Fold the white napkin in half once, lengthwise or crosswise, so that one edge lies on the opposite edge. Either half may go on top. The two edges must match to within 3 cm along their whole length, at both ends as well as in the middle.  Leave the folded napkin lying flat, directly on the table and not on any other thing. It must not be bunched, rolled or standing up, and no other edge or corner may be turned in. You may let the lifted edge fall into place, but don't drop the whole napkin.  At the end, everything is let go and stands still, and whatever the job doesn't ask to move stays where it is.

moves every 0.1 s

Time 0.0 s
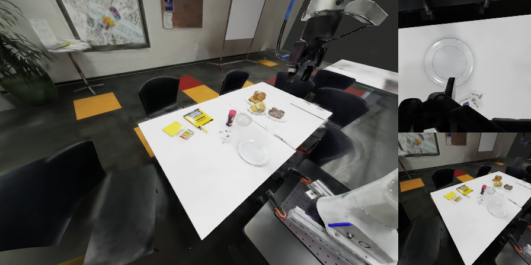C546 R581548353501597475411489455090e645474271

R507508510501504499460
R514517520501509499460
R521525530502513498460
R520524527502511498464
R522526527502512498474
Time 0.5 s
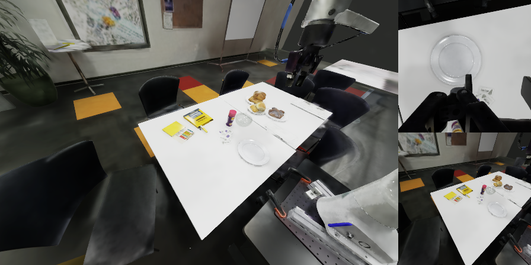C546 R585554359499597475407490464052e644474273

R522527528503513497484
R525529531504514497494
R521523525503512497500
R521524525503512497500
R522526527503513497500
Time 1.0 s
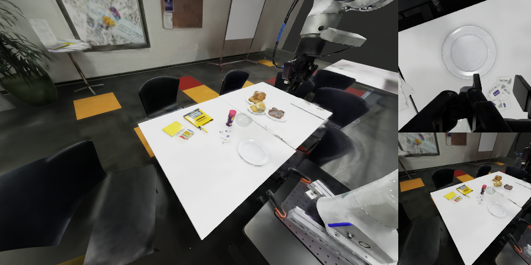C546 R592561368497597477403492477041e642474277

R525529530504514497500
R521524524503512497500
R522525525503512497500
R522526527503513497500
R524530530503514496500
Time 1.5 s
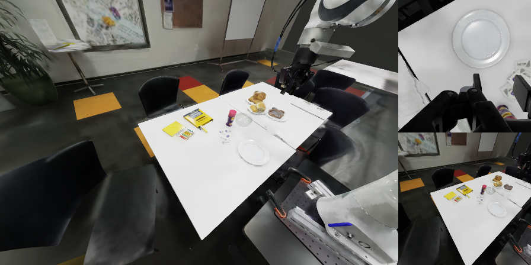C546 R599571379495598480400494493041e640474283

R521525524503511497500
R521526524503512496500
R522527526503513496500
R524530529503515496500
R521524524502512497500
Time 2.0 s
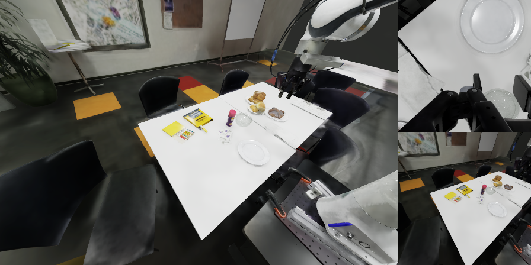C546 R605580388495598483400496507041e638475289

R521526525502512497500
R521526527503513497500
R522529531503514497500
R518523525502511498500
R518525527502512498500
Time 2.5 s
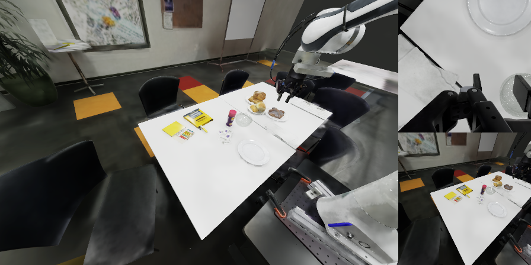C546 R614591397496599486402499522041e636477298

R517527529502514498500
R518530532502515499500
R514525526502512499500
R515527526502513499500
R515528527502514499500
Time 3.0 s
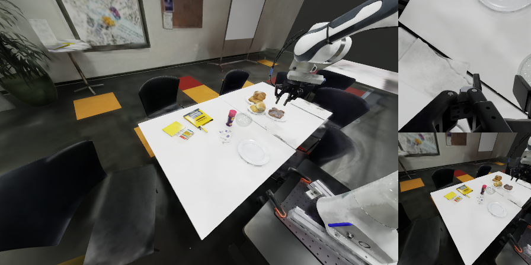C546 R620601406497599489407501536041e633481307

R517531530502516500500
R514526525502513500500
R514528526502513500500
R514531527502514499500
R516534529502515499500
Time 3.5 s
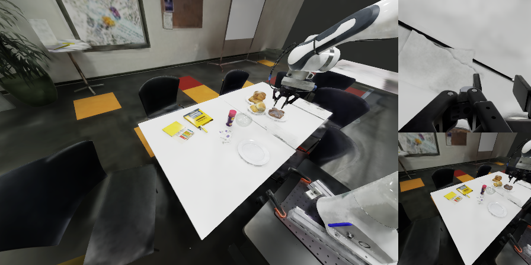C546 R626611414497600492413501550041e631485316

R513528524502512499500
R513531524502513499500
R513533525502514499500
R515537526503515499500
R513530522502512500500
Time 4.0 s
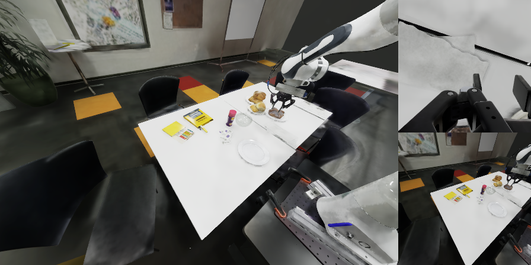C546 R631623422498600495422502562041e629492326

R513534521502513500500
R512536521502514499500
R512539522503515499500
R509534518502512499500
R507532515502511499500
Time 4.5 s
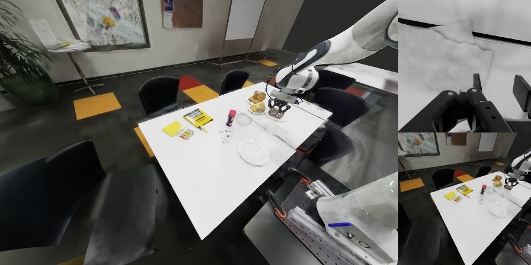C546 R636636427499600497432502573041e627500334

R505527512502510500500
R504524510502510500500
R503521508502509500500
R503517507502508500500
R502514506501507501500
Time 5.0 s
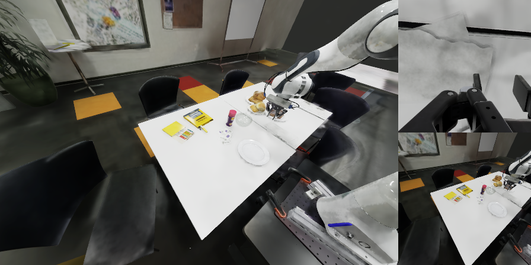C546 R637644429500600498438502579041e626506339

R502512505501506501500
R502511505501505501500
R502511505502505501500
R501511505502505501500
R501509504501504501500
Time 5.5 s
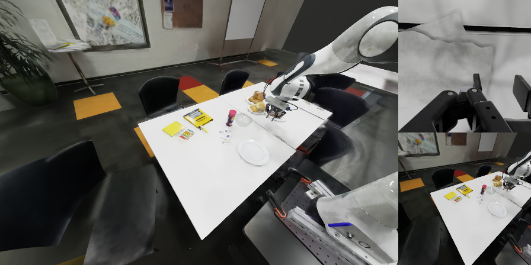C546 R638648430501600499442501581041e625508340

R500506503501504501500
R499503503501503501500
R499502503
R499501503
R499501502
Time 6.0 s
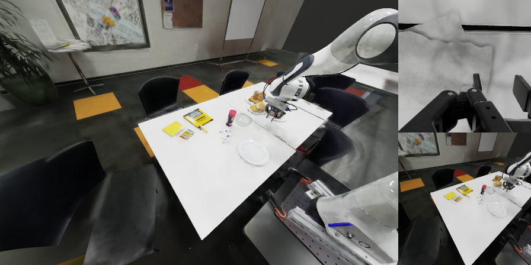C546 R638648431501600499443501582041e625509341

R500501502
R500501501
hold
hold
hold
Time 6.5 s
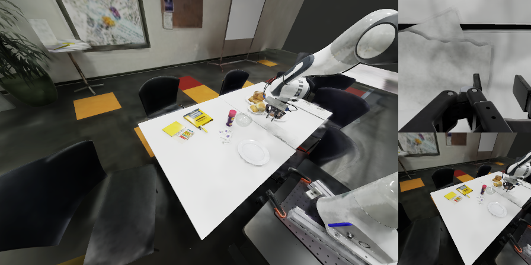C546 R638649431500600500444500583041e625509341

hold
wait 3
R502502500
R504504501
R506506502
R505506502
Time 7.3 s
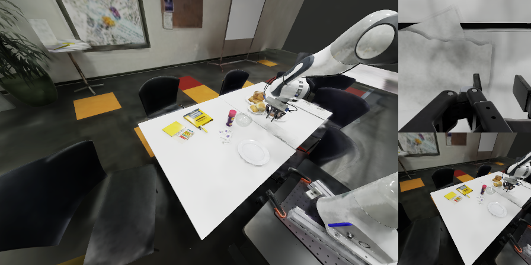C546 R639650431500600500444500583041e626510342

R503508502
R501509501
R500509501
R500509501
R500510501
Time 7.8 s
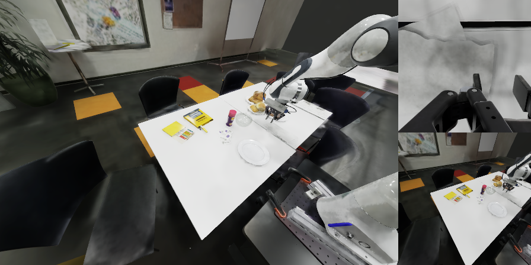C546 R639652431500600500445500583041e626511343

R501509501
R501509501
R501509501
R500509501
R500509501
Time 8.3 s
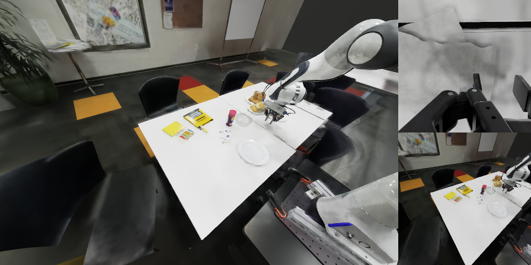C546 R639656431500600500445500584041e626513344

R500510501
R501509501
R501509501
R501509501
R501509501
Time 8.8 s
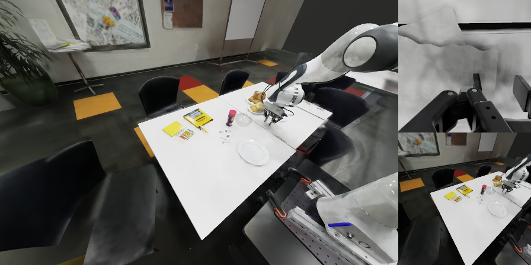C546 R639659431500600500446500584041e626516346

R501509501
R500500500500500500500
hold
hold
hold
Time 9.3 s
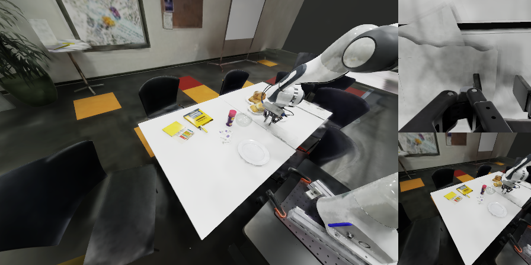C546 R639659432500600500446500584041e626516346

R500500499500499500460
R500500499500499500460
R500500499500499500463
R500501498499499500473
R500501498499499500483
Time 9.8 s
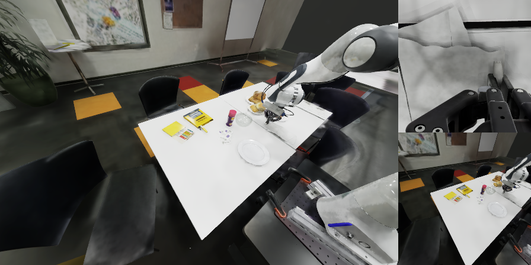C546 R639659432500600500446500584009e626516346

R500501498499499500492
R500501498499499500492
R500501498499499499492
R500501498
R500501498
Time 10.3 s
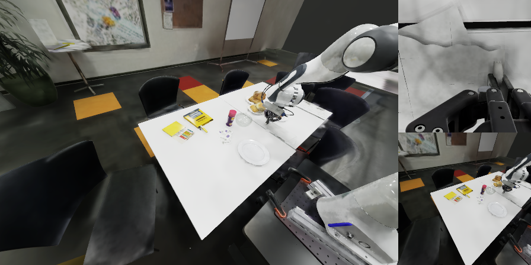C546 R639659432500600500446500584009e626516346

R500501498
R501501498
R501501498
R501501498
R501501498
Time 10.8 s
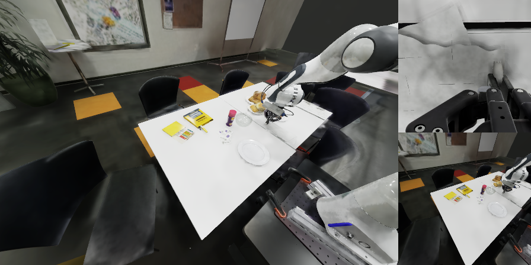C546 R639659432500600500445500584009e625516346

hold
hold
R501482498500499500492
R502464498500498501492
R501440499
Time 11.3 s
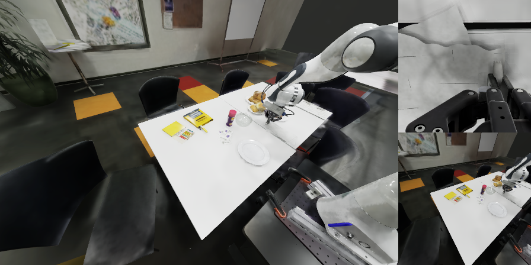C546 R639657432500600499445501584009e625514345

R500418500
R499429499
R498424496
R498423494
R499416493
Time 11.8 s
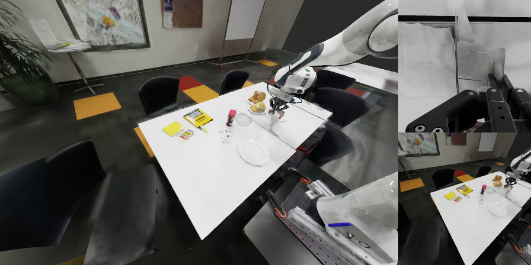C546 R639634434499600498443501582009e626503337

R499409493
R500430493
R502434490
R506438488
R512458480
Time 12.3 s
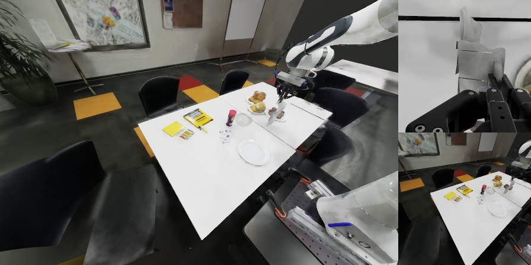C546 R639610433499600498443501582009e629493327

R517475473
R520500468
R521516467
R519522472503500498492
R519526476504500499492
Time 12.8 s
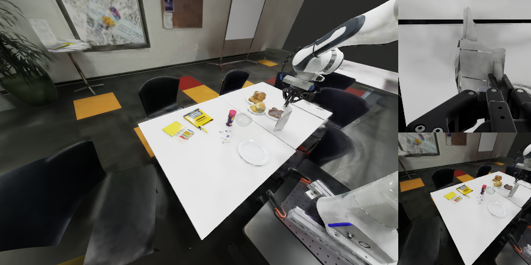C546 R646614423499600495445503583009e631490323

R518526478505499499492
R518525481505499500492
R515529486505499500492
R511533491505500501492
R507533496505500501492
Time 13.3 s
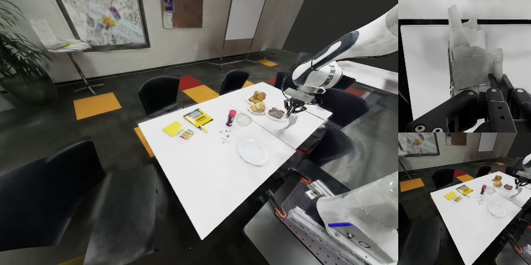C546 R652628414501600495444504583009e631491325

R501536504505500501492
R497538511505500501492
R495531514505500501492
R492531522505500501492
R489528528505500501492
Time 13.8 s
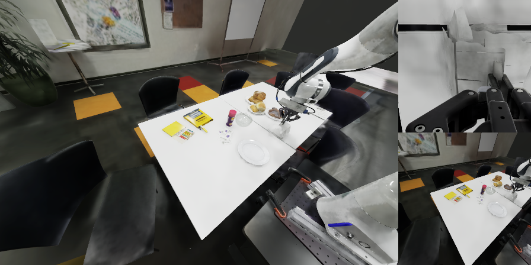C546 R651641413501600495444505583009e629497332

R489523530505500501492
R490521530505500501492
R492518527505500501492
R494515525505500501492
R495512523505501501492
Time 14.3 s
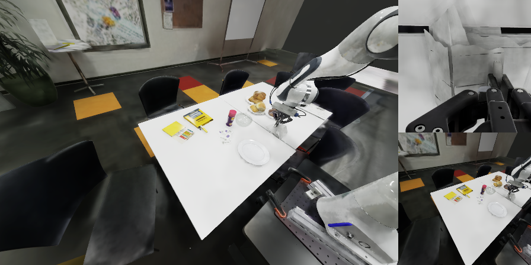C546 R647652418501600495443505582009e627505339

R496507521505501502492
R497505519506501502492
R497504517506501502492
R497503516505501502492
R497504515505501502492
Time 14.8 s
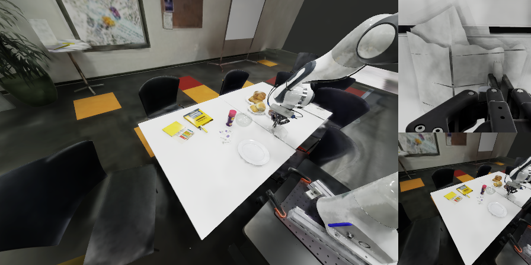C546 R646656420501600495444505583009e626509341

R497504515505501502492
R498502515505501501492
R498499514505500501492
R498497513505500501492
R498496513505501502492
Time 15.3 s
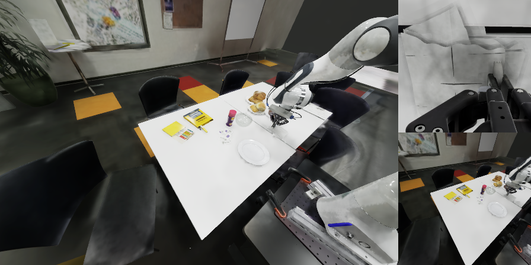C546 R646657420501600495444505583009e626510342

R498497512505501502492
R498497512505501502492
R499497510504500501492
R500497506
R500497503
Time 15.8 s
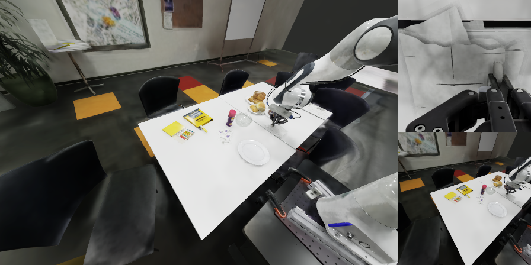C546 R646657424500600499444501583009e628510343

R499498501
R499498500
R499498499
R500498499
R500498499
R500498499
R500498499
R500498499
R500498499
R500498499
R500498498
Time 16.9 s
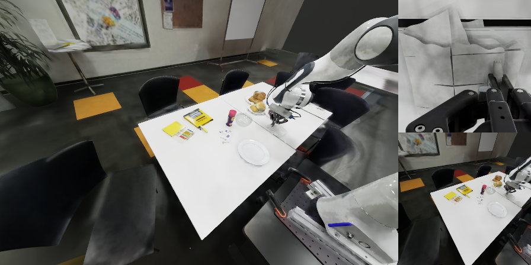C546 R645657424500600500444500583009e628510343

R500499498
R500500498
R500500497
R500500497
R500500497
R500500498
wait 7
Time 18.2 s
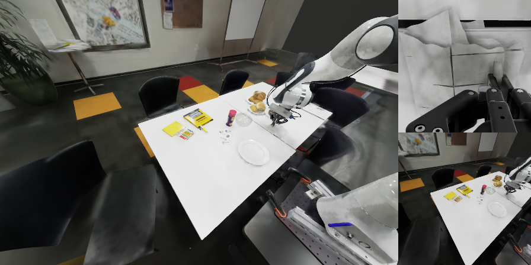C546 R645657424500600500444500583009e628510342

R500498500500500500522
R500496500500500500522
R500473499500500500522
R500451499500500500519
R500432498499500500540
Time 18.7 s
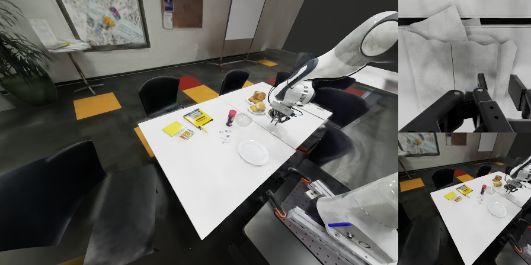C546 R645653425499600500444499583031e628508341

R500422496499500500540
R501419494499500499540
R502421493499501498540
R502446492498502498539
R502471493498502498530
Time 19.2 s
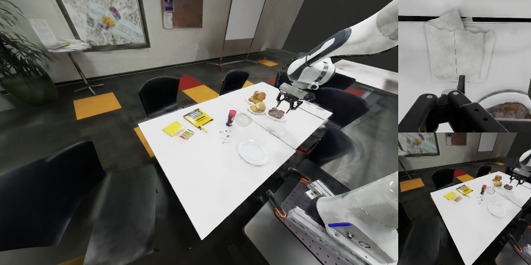C546 R644622425497600501443497582075e630493327

R503491494498502497520
R505502496498502496511
R505505498499502496500
R505503500499501496500
R504502502500501497500
